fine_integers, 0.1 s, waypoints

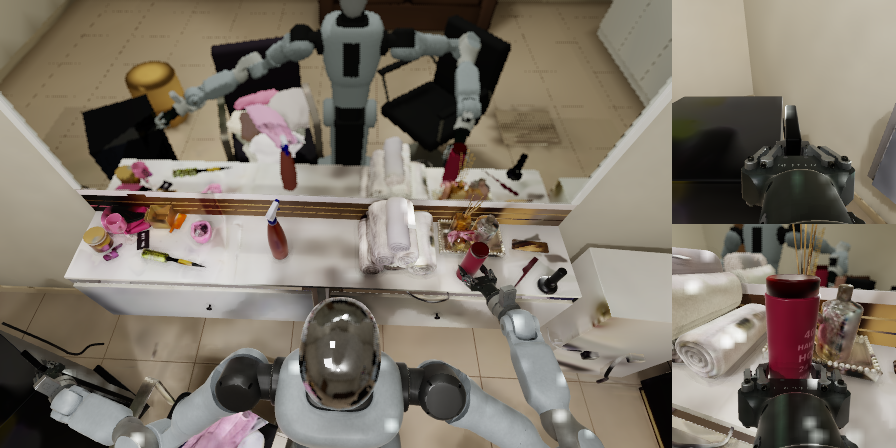R 473 -438 61, 89 26 -38, 28 -96 0, 62. L 102 1041 -82, 45 81 -37, 87 -48 0, 20. Camera -175 -5 1260, 56 3 -83, 5 -100 -1
47266,-43782,6092,-24661,-3494,-16433,6182,10241,104068,-8237,-19056,-11241,-12950,2019

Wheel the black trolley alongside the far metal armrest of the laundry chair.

47153,-43850,8553,-24721,-3447,-16448,2052,10147,102749,-8334,-19081,-11280,-12911,0
